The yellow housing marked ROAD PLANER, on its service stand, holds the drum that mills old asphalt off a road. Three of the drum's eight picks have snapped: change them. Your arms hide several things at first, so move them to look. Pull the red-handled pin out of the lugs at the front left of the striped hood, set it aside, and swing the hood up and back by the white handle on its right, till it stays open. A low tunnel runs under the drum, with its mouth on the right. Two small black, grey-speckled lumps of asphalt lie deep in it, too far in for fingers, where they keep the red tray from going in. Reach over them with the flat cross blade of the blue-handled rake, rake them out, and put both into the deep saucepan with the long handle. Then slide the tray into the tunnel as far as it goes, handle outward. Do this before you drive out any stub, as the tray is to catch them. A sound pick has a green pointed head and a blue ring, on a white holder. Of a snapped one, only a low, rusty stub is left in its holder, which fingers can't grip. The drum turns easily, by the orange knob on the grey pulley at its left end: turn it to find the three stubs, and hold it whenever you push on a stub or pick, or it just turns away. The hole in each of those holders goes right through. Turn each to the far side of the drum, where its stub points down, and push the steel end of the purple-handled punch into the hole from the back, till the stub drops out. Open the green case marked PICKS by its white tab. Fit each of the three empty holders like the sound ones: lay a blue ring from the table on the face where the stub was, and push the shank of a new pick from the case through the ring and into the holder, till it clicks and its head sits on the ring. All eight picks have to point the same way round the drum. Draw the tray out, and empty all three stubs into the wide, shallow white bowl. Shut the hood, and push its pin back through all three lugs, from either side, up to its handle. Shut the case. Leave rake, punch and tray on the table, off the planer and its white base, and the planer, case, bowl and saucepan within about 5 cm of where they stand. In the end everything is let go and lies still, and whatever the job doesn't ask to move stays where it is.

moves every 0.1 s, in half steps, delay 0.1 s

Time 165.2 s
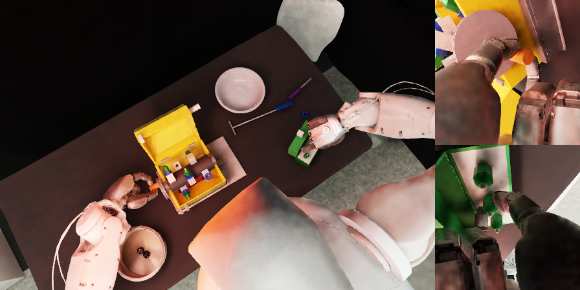C574 R581747319493600500600507504014e641640293 L453735283564576511444537574015e432675175

R500502500500500500488
R500500500500500500488
R501488498
R501476498
R499480502
R499480502
R500474500
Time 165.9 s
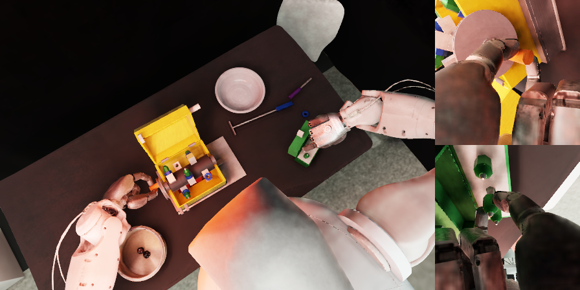C574 R581742318493600500600507504014e642638291 L453735283564576511444537574015e432675175

R502480501
R502480501
R500474500e501480496
R499480502e497480500
R503496497
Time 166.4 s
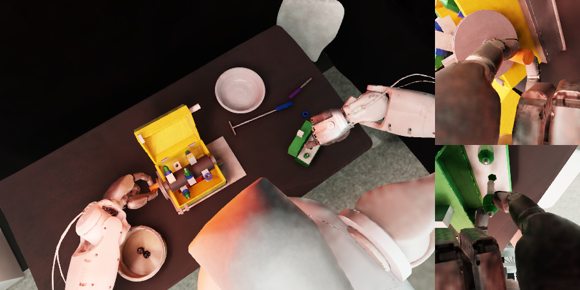C574 R581736319493600501600507504014e643635289 L453735283564576511444537574015e432675175

hold
hold
hold
R485476496502502501490e502488491
R456426487505506504490e508458472
R442396472506506502490e505436463
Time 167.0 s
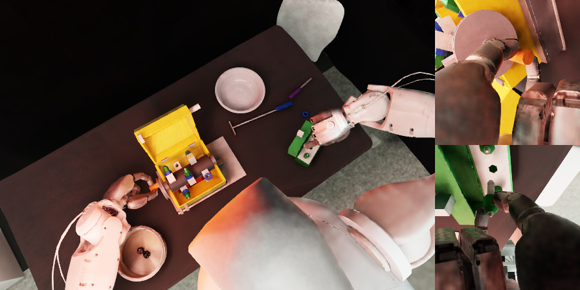C574 R576728317491600502600509502014e643631287 L453735283564576511444537574015e432675175

R458420470e502446470
R486470486e500476487
R500496497
hold
hold
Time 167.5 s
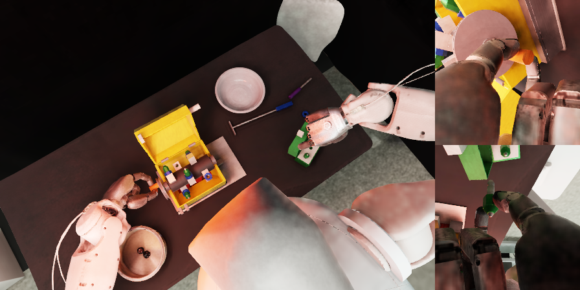C574 R571718313491600504600509501014e644625284 L453735283564576511444537574015e432675175

hold
R493502499e500504503
R470504498498502506490e501520511
R441504495494500516490e499542523
R414504490490498521490e493560536
R388500484489494522490e483570551
R372494476488490521490e467574564
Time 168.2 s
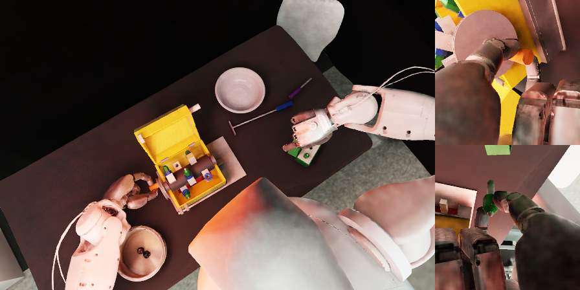C574 R553719311478597497597522501014e640635291 L453735283564576511444537574015e432675175

R361488467489484519490e448568574
R357480459491478516490e429556581
R362474447494474510490e409538583
R372470444499472504490e395512582
R390474444505470497490e386490574
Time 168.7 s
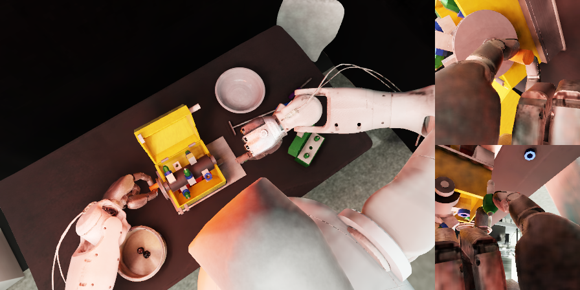C574 R516714299469594484592534518014e621646310 L453735283564576511444537574015e432675175

R407478448512470492490e383470558
R427484457516472490490e387454544
R446490468522476487490e399442527
R461494481524482487490e412440515
R474496491520486488490e429446503
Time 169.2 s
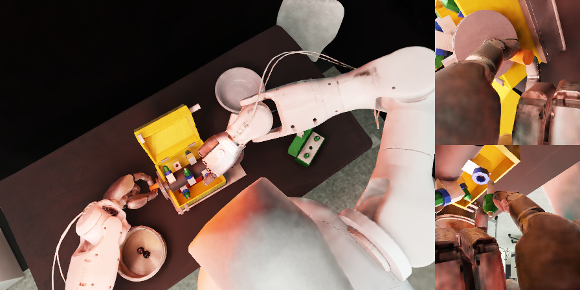C574 R498711288482598494588519544014e595637322 L453735283564576511444537574015e432675175

R483498499516490490490e449458499
R492500501511496493490e471474497
Re490490499
hold
hold
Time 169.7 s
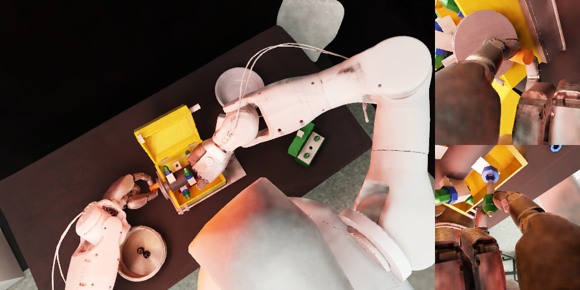C574 R496711288487599501587511548014e586630322 L453735283564576511444537574015e432675175

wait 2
R499506502502498501490
R499514502502496501490
R499516502
R499516502
R500510500
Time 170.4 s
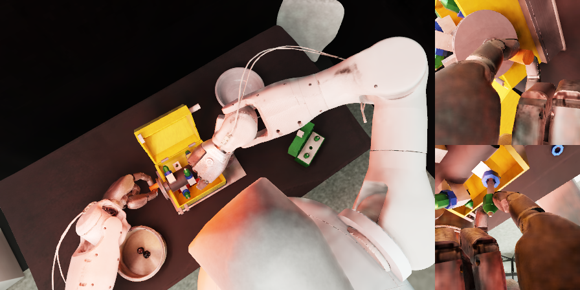C574 R496714289487599501586511550014e584630322 L453735283564576511444537574015e432675175

R500508500e487488497
R499510502e484486497
R499510502
R500506500
R499506502
